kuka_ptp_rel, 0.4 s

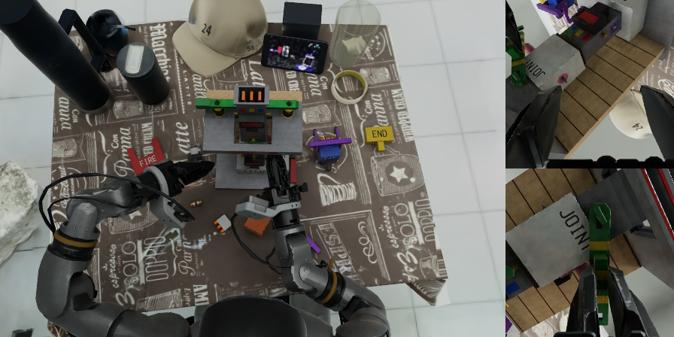R joints -19 -15 51 -32 -53 52 -6, 324 -22 182, 97 19 15, -3 -50 86, 9. L joints -40 76 -18 -4 37 -55 -26, 308 118 167, 49 -68 -55, 18 69 -70, 59. Camera 103 1 873, 27 2 -96, 1 -100 -2

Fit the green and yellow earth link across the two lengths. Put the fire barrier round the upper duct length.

R: PTP_REL {A1 5.90, A2 10.55, A3 -5.48, A4 11.02, A5 15.70, A6 -20.43, A7 -18.27}
R: GRIP(0.0)
L: GRIP(59.7)
